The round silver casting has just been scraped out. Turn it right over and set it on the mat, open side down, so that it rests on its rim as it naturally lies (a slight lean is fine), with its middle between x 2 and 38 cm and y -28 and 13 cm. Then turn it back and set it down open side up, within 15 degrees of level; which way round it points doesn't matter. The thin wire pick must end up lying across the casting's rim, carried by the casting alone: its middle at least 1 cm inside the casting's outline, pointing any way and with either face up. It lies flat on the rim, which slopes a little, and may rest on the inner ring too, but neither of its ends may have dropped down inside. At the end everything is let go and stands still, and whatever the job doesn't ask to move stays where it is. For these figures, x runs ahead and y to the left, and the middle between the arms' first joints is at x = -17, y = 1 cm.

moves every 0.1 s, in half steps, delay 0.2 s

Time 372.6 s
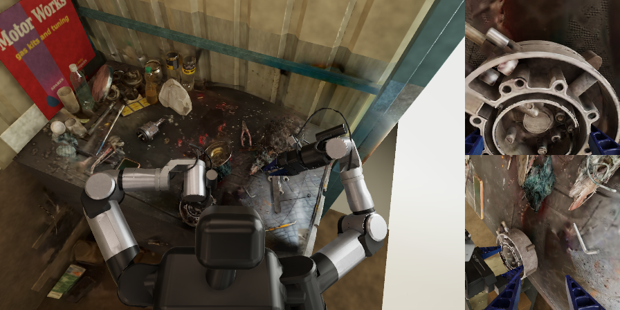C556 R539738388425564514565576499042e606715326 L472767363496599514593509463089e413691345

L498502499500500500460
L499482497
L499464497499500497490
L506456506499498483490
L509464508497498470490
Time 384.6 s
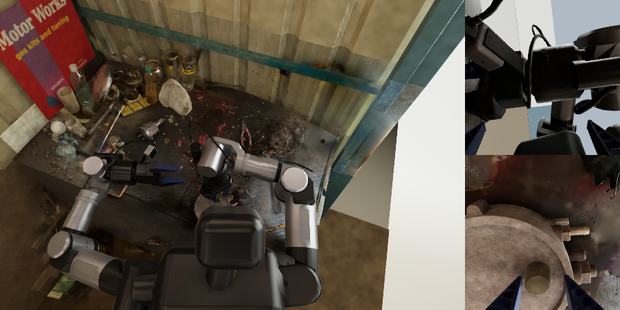C556 R494764373500600501582499557041e549695352 L463720374600500500500401489097e382728315

R495502492 L498510503
R495488492 L498510503
R495476492 L498510503
R496470495e500464493 L498510503
R498480496e500466493 L499510502
R501484503 L499506502
R497484498
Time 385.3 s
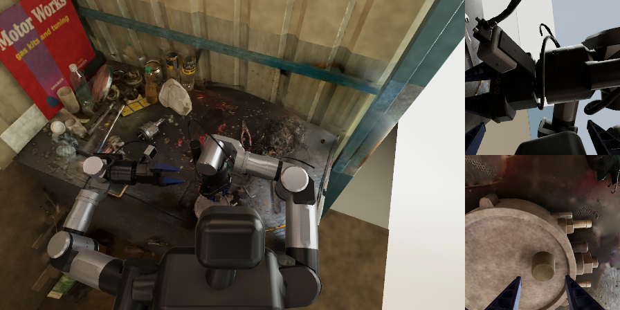C556 R494760372500600500582500557042e549692351 L463721374600500500500401489097e382729315

R498484496
R496484495
R498484496e500478493
R498484496e500476493
R500486500
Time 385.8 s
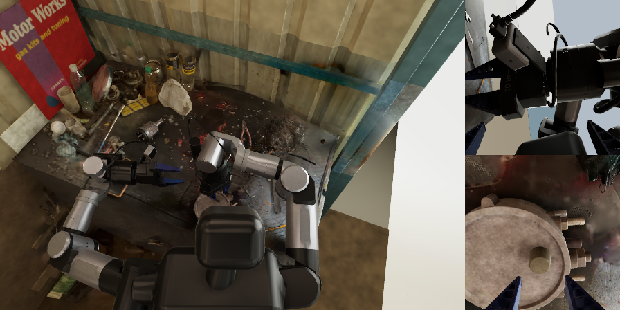C556 R494757372500600500582500557042e549689351 L463721374600501500501401489097e382729315

R498492496
R498496496
R498498496
R498498496
R499498495
R497498494
R498498496
R498498496
R498498496
R498498496
R498498496
R498498496
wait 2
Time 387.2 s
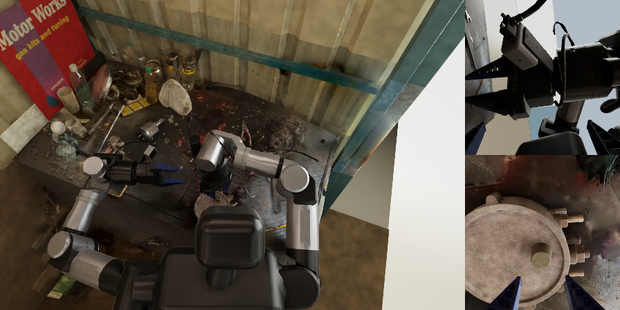C556 R494755372500600500582500557042e548686350 L463721374600501500501401489097e382729315

hold
R497518501
R496536502
R499542502
R502534501
R503526499
R501522498
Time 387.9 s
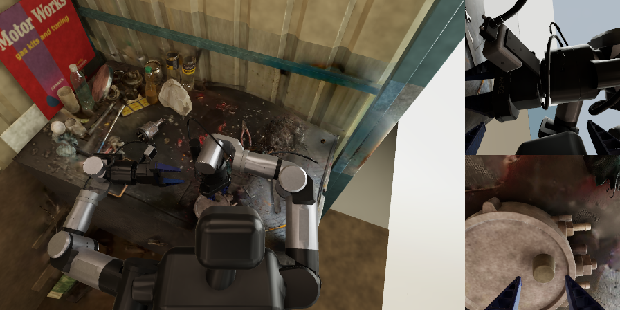C556 R493760373499600500582500557042e548688350 L463721374600501500501401489097e382729315

R500514500502502501460
R502508501500502500460
R503504502500500500474
R501504498500500500478
R501504498500500500478
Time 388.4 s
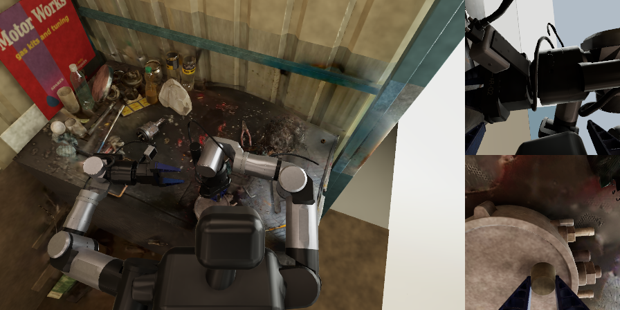C556 R493763373499600501582500557023e549690351 L463721374600501500501401489097e382729315

R502504501500502500478
R503484499
R503466499499500502490
R503458502500500516490
R506462506502500529490
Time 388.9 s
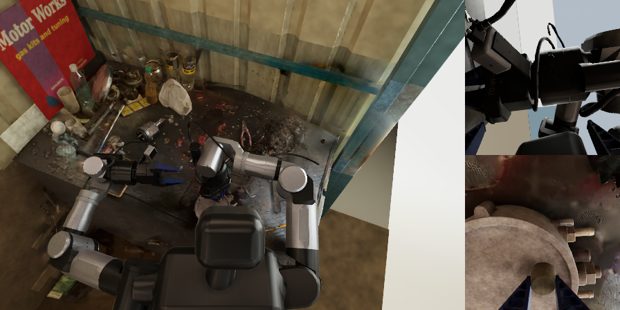C556 R493762372500600500582500557023e551690351 L463721374600501500501401489097e382729315

R511466502501498533490
R507466500502498536490
R505466503504498537490
R505466503504498537490
R502466504501500538490
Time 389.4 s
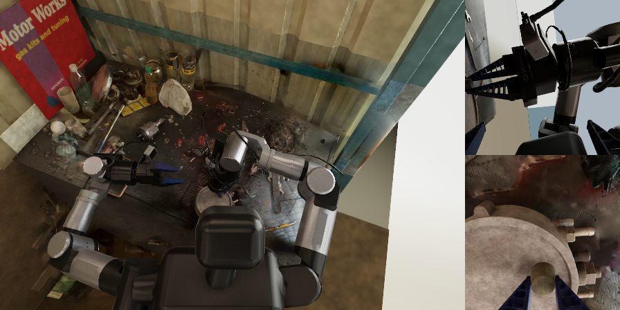C556 R495753373474596501579521558023e568689348 L463721374600501500501401489097e382729315

R501466505501500538490
R498468508503500539490
R495468509503500539490
R494470510501498538490
R493468512501500538490
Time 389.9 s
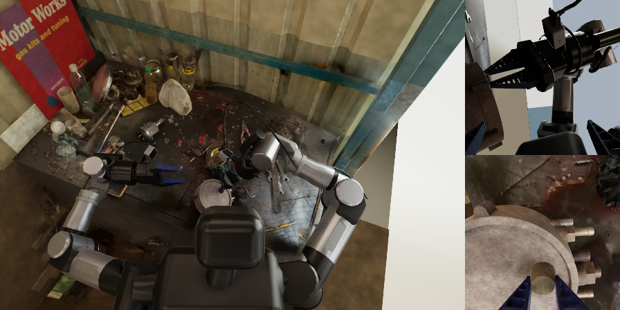C556 R496746374446584502568542560023e586694342 L463721374600501500501401489097e382729315

R492468514503502539490
R489470514503500539490
R487472513501500538490e521554484
R489470519501502538490e515558486
R484468519502500540490
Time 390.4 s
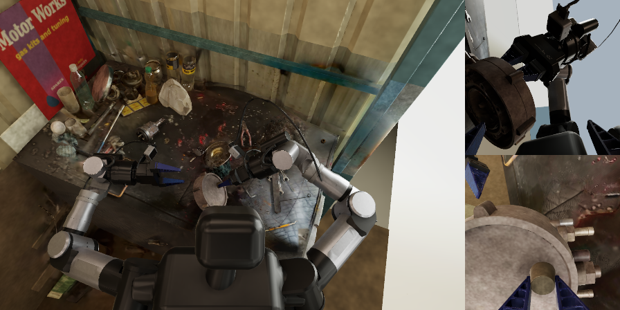C556 R494739376419559501547563562023e597705336 L463721374600501500501401489097e382729315

R484468519500500539490
R484470519500502539490
R484468519501502538490
R486472515500502532490 L512502500
R490476513499502525490 L522504499
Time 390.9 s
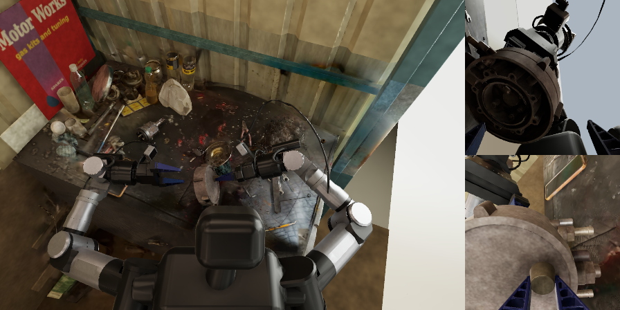C556 R491734379405532501525573564023e599719333 L463721374600501500501401489097e382729315

R494480510500502519490 L523504497
R495482509500500516490 L517502499
R495482509499500513490 L514502499
R497486505499502509490 L507502500
R497484505500502512490
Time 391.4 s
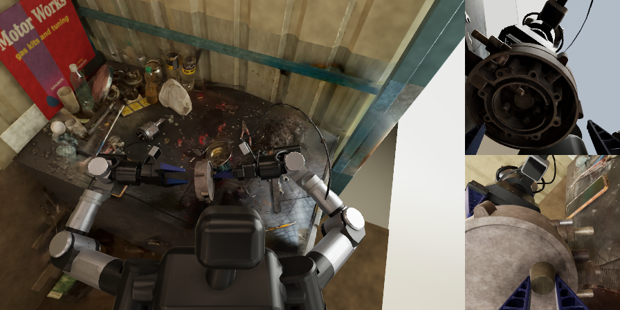C556 R488730382401512500509576564023e596729332 L467722374600501500501401489097e383730315

R494480506500500516490
R493478508499500518490
R496482507499500513490
R499486502500500507490
R501488503
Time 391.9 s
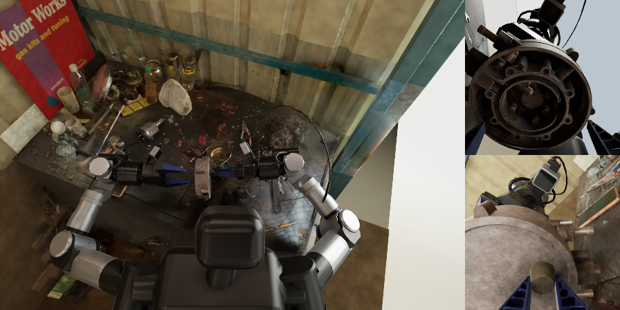C556 R487728383400502500501577564023e594733332 L468722374600501500501401489097e383730315

R501488503
R499490502
R500488500
R500488500
R501488503
R501490503
R501490503
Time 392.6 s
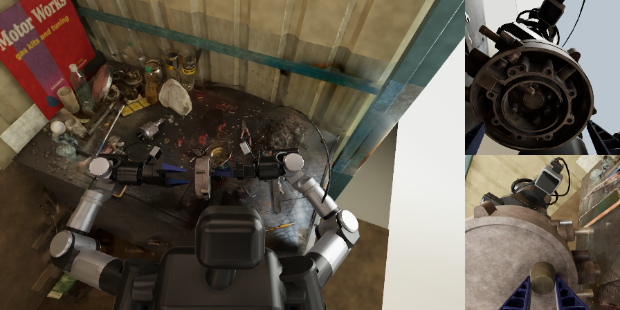C556 R486728382400500499500576565023e593734332 L468722374600501500501401489097e383730315

R501488503
R501488503
R501490503
R501490503
R500488500 L521506496503504499500
R500488500 L536510491504506500500
R502488501 L534508490504504500500
R501490503 L526504495
R501490503 L525502496
R501490503 L523500497
R501490503 L517498499
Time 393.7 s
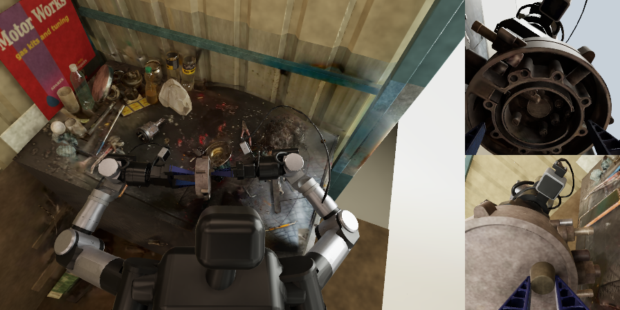C556 R486728382400500500500576565023e593734332 L475724373600501498501401487097e385732317

R501490503 L510498499
R501492503 L508500498
R501496503 L513500498
R500496500 L514500499
L513500498
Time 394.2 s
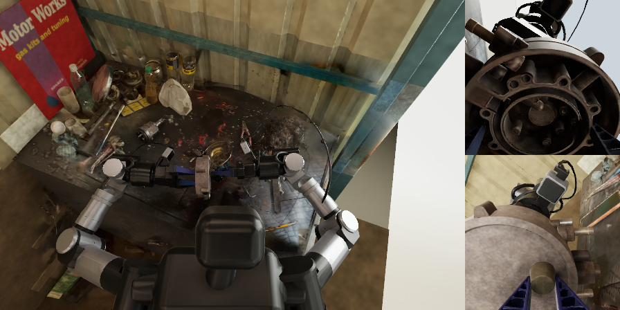C556 R487727383400500500500576564023e593734332 L479724373600501498500401487097e386733318

L505500499500502500460
L503502499500502500460
R499496497 L500506500499500502460
R499496497 L500506500499500502460
R499496497 L500506500499500502460
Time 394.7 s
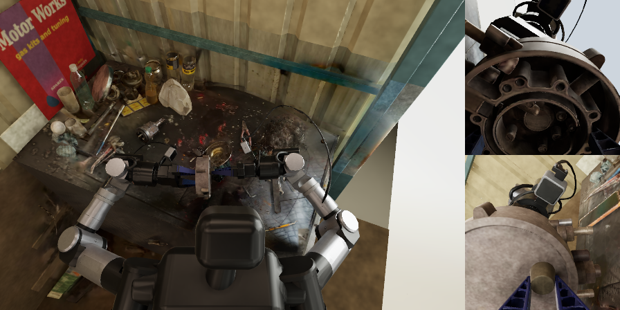C556 R487727383400500500500576564023e593734332 L481723373600500497500401486089e387733319

R499496497 L500506500
R499498497 L500506500
R499498497 L500506500
R499498497 L500506500
R498496499 L500506500
R498496499 L500504500
R498496499 L500504500
R498496499 L500504500
R498498499 L500506500
R498498499 L500506500
L500506500
L500506500
L500506500
R498498499500500500520 L500506500
R498498499500500500520 L500506500
R498498499500500500515 L500504500
R502506501 L498496499
R500510500 L498494499
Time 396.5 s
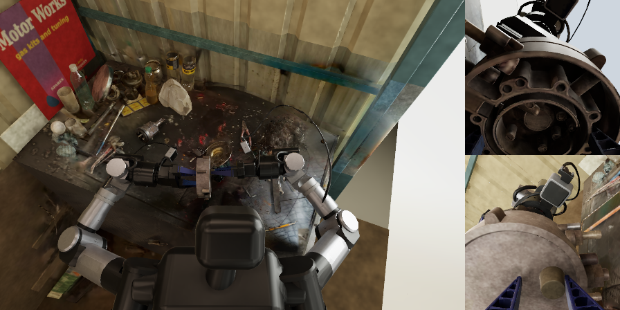C556 R487726383400499500499577564042e593734332 L481725373600502497501401487089e387733319

R500510500 L499494502
R502516501 L498490503
R532516500 L491490504
R560516501 L482490503
R551524507499504495500 L485488505
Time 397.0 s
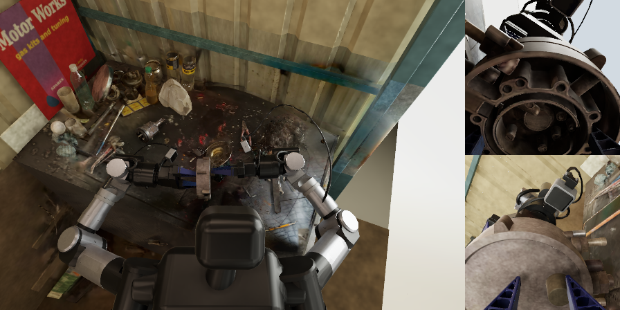C556 R487724382400497499497577564043e594733332 L481726372600502496502401488089e386732319

R530528508490508489500 L488488500505498508490
R526528504480512483500 L489494496506498517490
R531530502474516480500 L500502493506500522490
R534532501472516477500 L511508490506500525490
R534534501470518475500 L515510490507500527490
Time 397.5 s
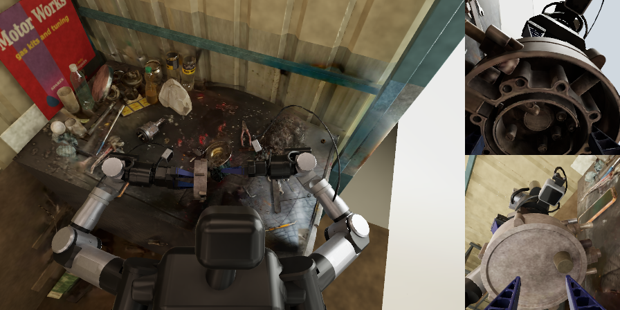C556 R497724383400503505505582557043e600729327 L477728372599513498513402487089e384728318

R536532503473518475500 L518506490507500527490
R538534502473518475495 L519506491505500526490
R539532505475518476495 L519508491505500526490
R540532503476518474500 L518508492507500527490
R540532503476518474500 L519508491507502527490
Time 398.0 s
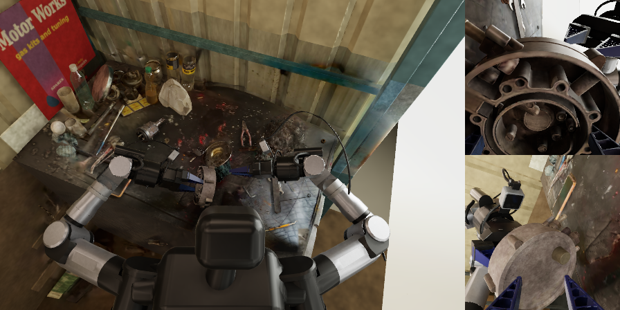C556 R505727382404523516527591530040e609716321 L481735370592540499540409484089e383718320

R542532504476520474500e510460483 L519508491507502527490
R545532503476520474500 L519508491507500527490
R546528501478518475495 L518508492507500527490
R548532505479520473495 L518510492507502527490
R549534503479522473500 L521510492505502526490
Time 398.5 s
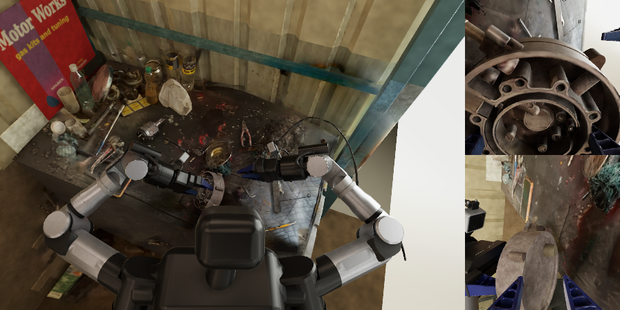C556 R513730382414546523548588503037e612704317 L484741368576565502564425482089e386709325

R549532503479522473500 L521510492505502526490
R554532504477522472500 L518510492507502527490
R555532505479522473500 L518512492507502527490
R556532508480524474495 L518512492505502526490
R557532506479526473495 L517512494505502526490
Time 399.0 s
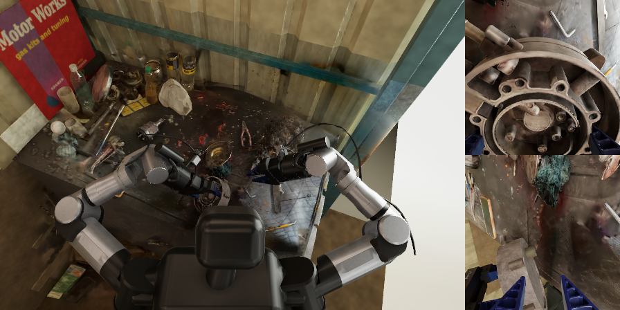C556 R523735381431568525563574475034e611695316 L487748366555583505582447480089e394703334

R560530505480526474500 L516514496505502526490
R557530506482524475500 L515514497504502528490
R558532504481524477500 L514516496506500529490
R558532504481526477500 L513514498507500527490
R561534503482528475495 L508516498504502528490e565488527
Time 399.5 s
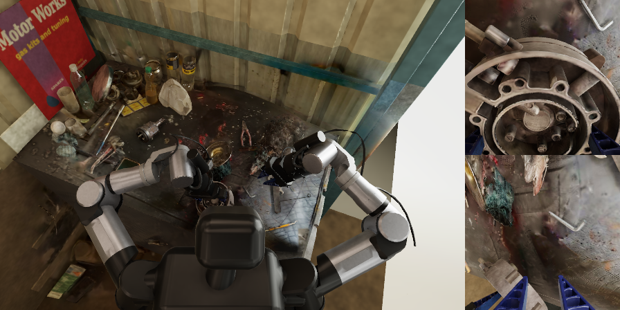C556 R535740380451584523568553449030e610691318 L489754364530595507594472479089e408699344

R562532502482528475495 L507518500504500528490
R564534501483530478500 L507518500505500526490
R564534501483530478500 L506516501505500526490
R567534500483532478500 L503516502504500521490
R567534500484532479500 L503514502503500515490e535470500
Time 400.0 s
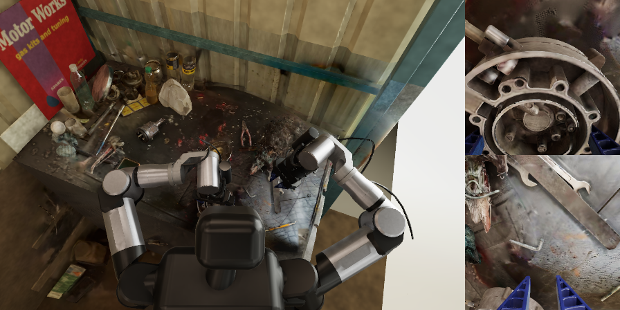C556 R547746379473595517560530426025e607690321 L490761363503599511598499479089e425696350

R569534497484534479500 L502516501500500507490e516470496
R566532495485534482500 L503514502
R547522500491520488500 L502508501
R542522499493516489500 L503502502
R546524497493522489500 L504502500
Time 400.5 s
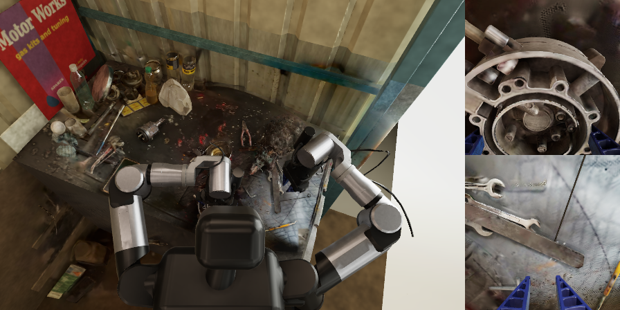C556 R559752378490599508542512410025e606690322 L490766364493599512597509479089e432693351

R549524496492522490500 L503504499e499486497
R543520498493518491500 L504504498e500484496
R539518497495514492500 L503504499
R536516498495512492500 L504504498
R536516498495512492500 L504504498
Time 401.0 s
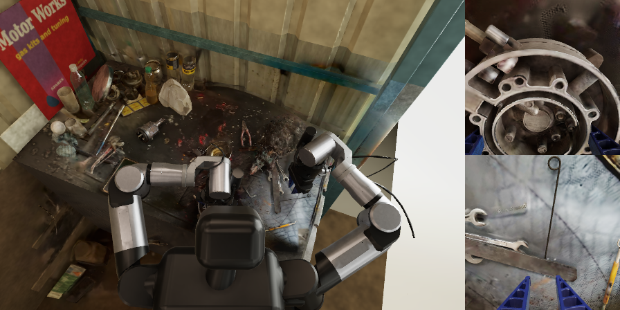C556 R565754377495600504530505405025e606690322 L490767364493599513597509479089e432691351

R532516498497512494500 L504504498
R532516498497512494500 L504504498
R532516498497510494500 L504504498
R530516497497510494500 L504504498e499490497
R527514497497508494500 L504504498499500497514e499490497
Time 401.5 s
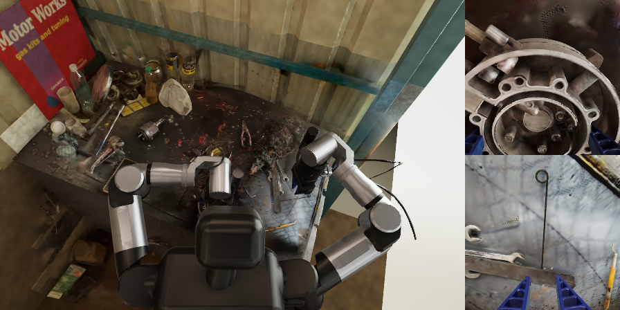C556 R568756376498600502523503403025e607690322 L490767364493599513597509479089e432691351

R523512500498504496500 L503502499499500497508
R521510501 L503502499500500500505
R519510500 L501500498
R519510500499504495500
R519510500499504495500
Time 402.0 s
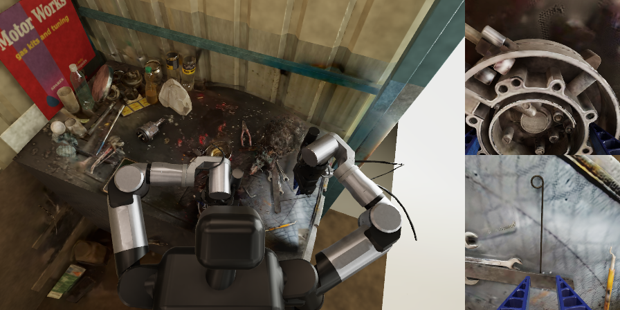C556 R570756376498600501521501402025e607691322 L490767364494599513597508479097e432690350

R514508499
R512506500
R512506500
R512506500
R512506500
R512506500
R509504501
R507504500
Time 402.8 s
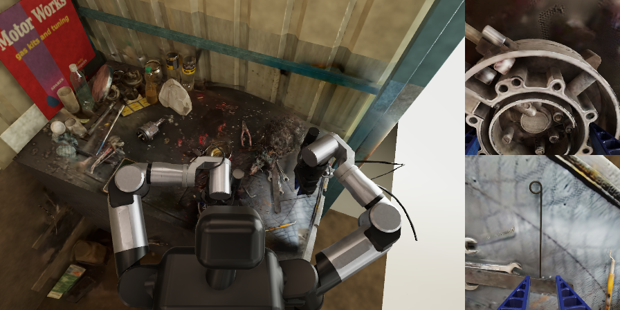C556 R571757376500600501520501402025e607691322 L490767364494599513597509479097e432690350

R503502499
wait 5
R504526505 L502470497
R508548510 L502440492
R506544506500498500500 L506442501
R502538504 L481456512503500488500
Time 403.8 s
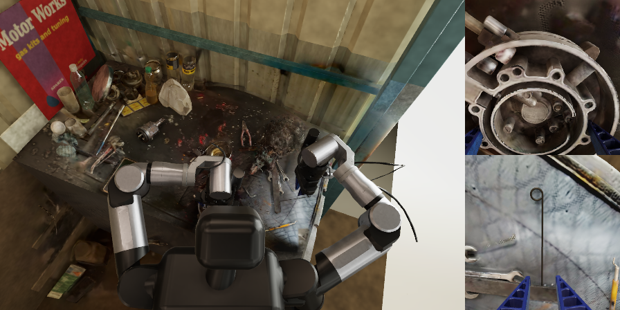C556 R573761377501600501519501402025e607692322 L490764362493599511597509479097e431688350

R499544502500498500500 L457456518501500479500
R498538499 L458464517501498482500
R498526499 L455478517501500482500
R497522501 L443484522501500479500
R498522499 L434484526501498479500
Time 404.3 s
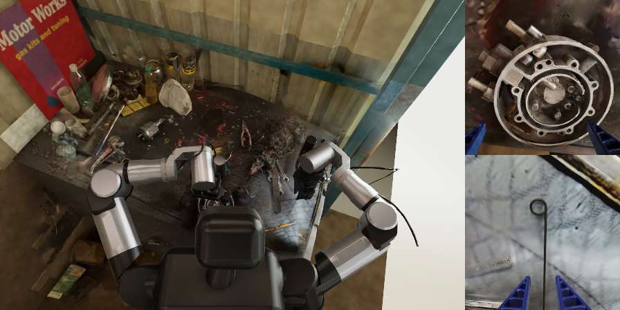C556 R573770378501600501520501402025e607695323 L485753364504599512598499479097e420684346

R498514499 L460488516500500488500
R498508499 L459490518501498487500
R497508501 L447488522501500482500
R499510502 L439488524500496484500
R500508500 L456490520501498487500
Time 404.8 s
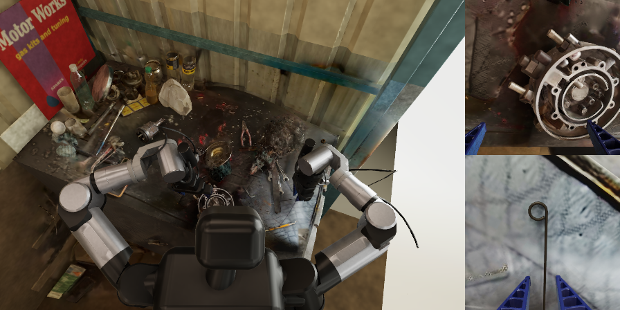C556 R573774378501600501520501402025e608696323 L470750369521597511596482478097e400687336

R500506500 L464490518502498489500
R500506500 L471490513501498491500
R498506499 L474492513502498492500
R498506499 L479494511501498494500
R500506500 L482494510500498496500
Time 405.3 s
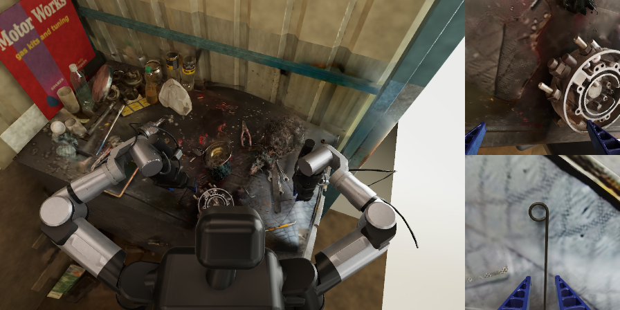C556 R573775378501600501520501402024e608697323 L461748373531595511594472478097e391688328

R500506500 L483494509
R498506499 L483494509502498497500
R498506499 L486494508503498495500
R500506500 L486494508
R500506500 L487496506501500498500
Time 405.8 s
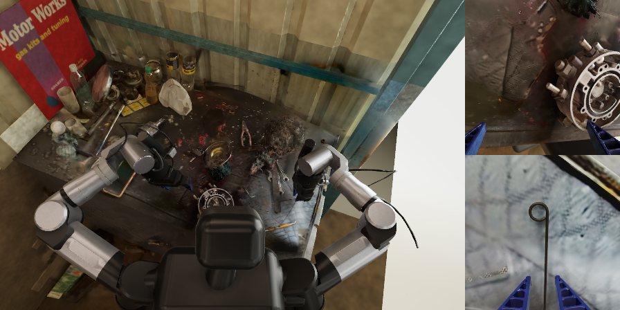C556 R573775378501600501520501402024e608697323 L457747374535593512592468479097e388689324

R498506499499498502476 L492496505
R498506499499498502476 L495498504
R501506498498500499489 L496498502
R501506498498500499492 L496498502
R501506498498500499492 L496498502
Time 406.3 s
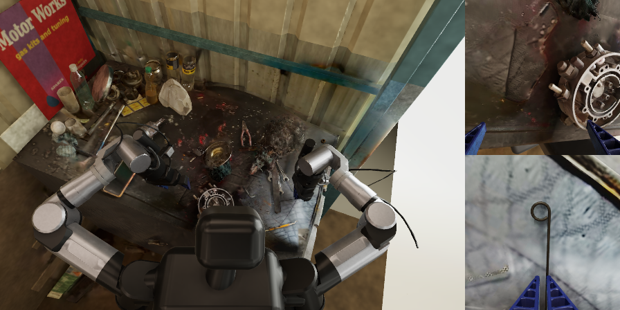C556 R573775378500600501520501402009e608697323 L456747375536592512592467479097e387689323

R501506498500500500492 L496498502
R501506498 L496498502
R501506498
R501506498
R501506498
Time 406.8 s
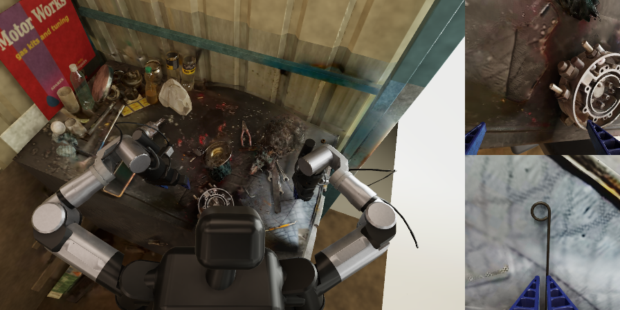C556 R573775378500600501520501402009e608697323 L455746375536592512592467479097e387689323

R501506498
R501506498
R501506498
R501506498
R501506498
R501506498
R501506498
R501506498
R501506498
R513506501
R526506504
R545504506
R557502506
R538470502
R514436499
R494404506
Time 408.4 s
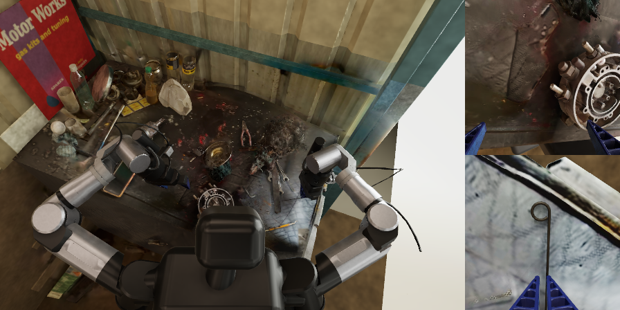C556 R581774379500600500521500402009e608696321 L455746375536592512592467479097e387689323

R490394506
R462430501
R439470494505500503492
R428486485
R456490492
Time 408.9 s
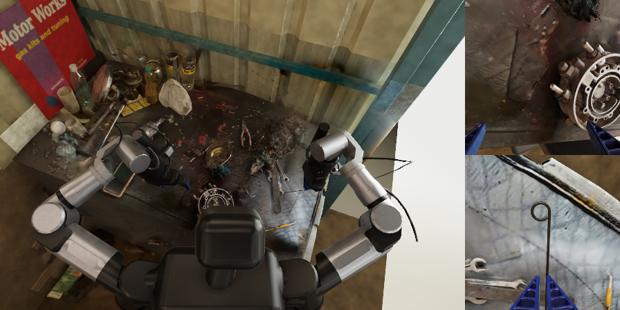C556 R577755378500600501519501402009e607691321 L455746375536592512592467479097e387689323

R454496491503496502492
R440496488
R427496487503498502492
R453496493
R454498491503496502492
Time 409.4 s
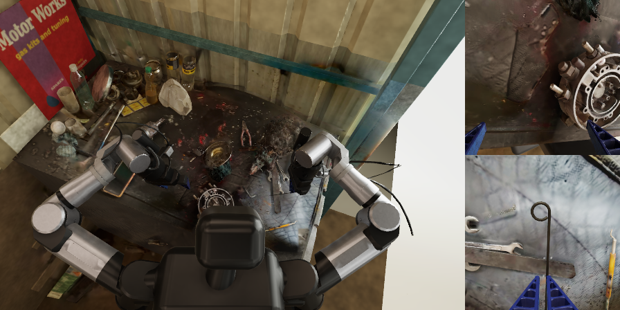C556 R564754375500600502519502402009e606690323 L455746375536592512592467479097e387689323

R437498488
R428500485504496500492
R456498492
R454498491
R437500488503500502492
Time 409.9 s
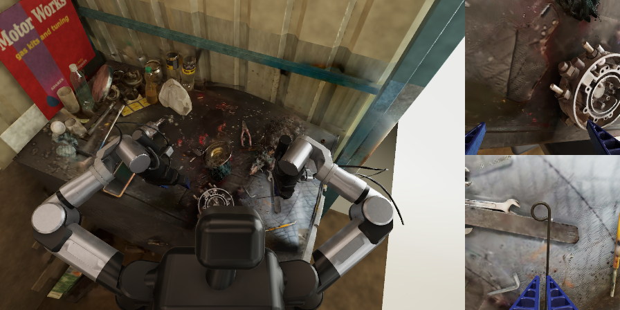C556 R549754372499600505520505402009e602690328 L455746375536592512592467479097e387689323

R428500485e471492525
R457500491
R457500491503498502492
R440502488
R429502483
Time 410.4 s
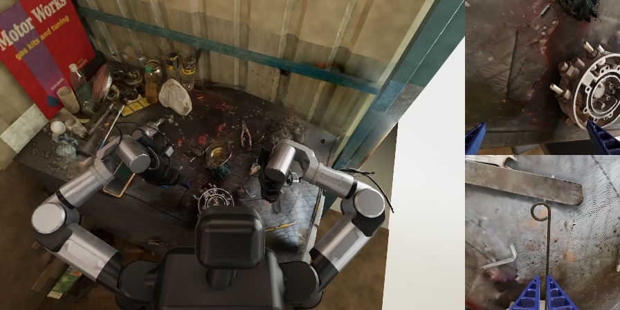C556 R535754369498600507520507402009e596689333 L455746375536592512592467479097e387689323

R457500491
R456500492503498502492
R440502488
R427502482503496502492
R457500491
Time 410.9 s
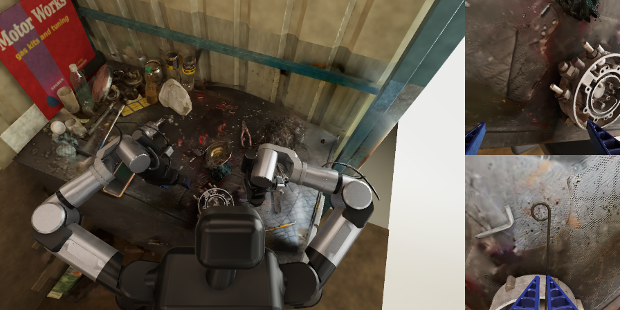C556 R521755366497600508519509402009e588689339 L455746375536592512592467479097e387689323

R457500491
R444500488504500500492
R442500489
R455500490
R462498494
